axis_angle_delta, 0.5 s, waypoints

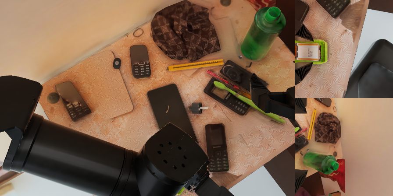R 369 -236 224, 82 9 -57, 13 -99 3, 94. L 234 -23 20, 0 0 -100, -56 83 0, 40. Camera 153 52 850, 31 -7 -95, -21 -98 0

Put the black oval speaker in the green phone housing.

left position: 0.5 0.1 2.4; rotation: 0.77 -0.09 -0.63 0.2; gripper: 3.7
